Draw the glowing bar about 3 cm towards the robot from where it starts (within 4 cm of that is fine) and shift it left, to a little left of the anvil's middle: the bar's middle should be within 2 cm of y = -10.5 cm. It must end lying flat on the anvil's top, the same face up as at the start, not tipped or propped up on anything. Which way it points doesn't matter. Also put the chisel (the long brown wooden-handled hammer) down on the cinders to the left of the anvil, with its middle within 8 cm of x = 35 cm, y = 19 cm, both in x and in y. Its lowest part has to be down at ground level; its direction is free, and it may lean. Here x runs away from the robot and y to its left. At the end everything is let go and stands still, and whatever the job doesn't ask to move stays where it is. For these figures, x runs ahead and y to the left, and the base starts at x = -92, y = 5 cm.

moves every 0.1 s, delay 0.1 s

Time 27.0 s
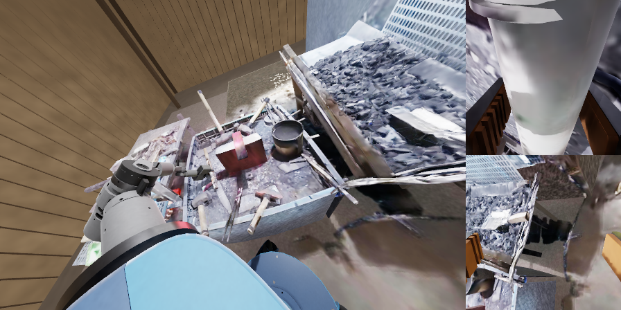C545 R627541191553562558526553419069 L380704400528583548416546471034 E547558

L500501500500501501509
hold
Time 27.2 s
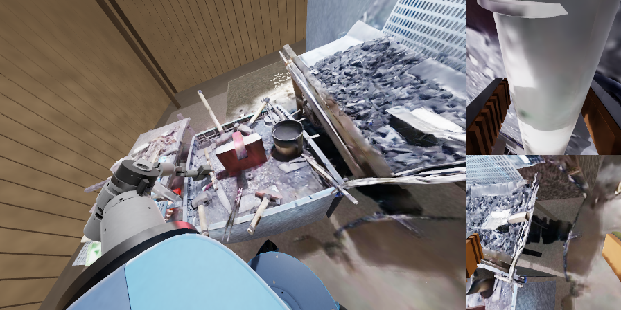C545 R627541191553562558526553419069 L380704400528583548415545471047 E547558

hold
hold
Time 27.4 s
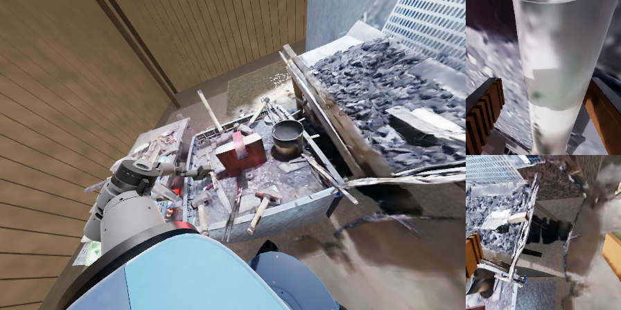C545 R627541191553562558526553419069 L380704400528583548415545471044 E547558

hold
hold
L500494498504501499508
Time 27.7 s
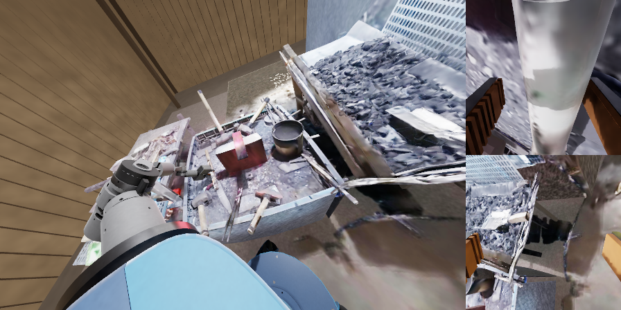C545 R627541191553562558526553419069 L380704400528583548415545471044 E547558

L500488496507503499508
L498487495507503499500
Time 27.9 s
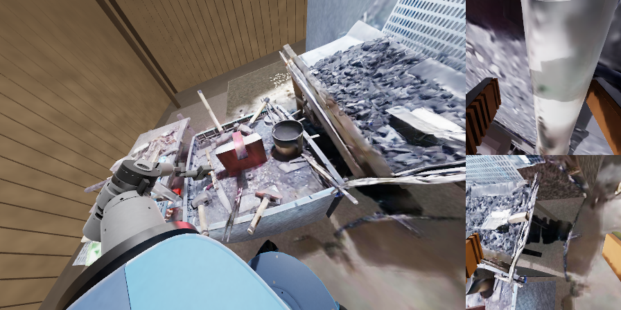C545 R627541191553562558526553419069 L380701400530580552415547476051 E547558

L498489495506503499500
L500489494507503499517
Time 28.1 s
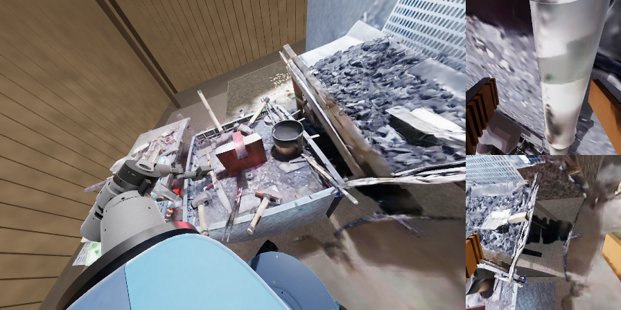C545 R627541191553562558526553419069 L380699399532577555415549481051 E547558

L502489492508503499517
L502489492508503499505
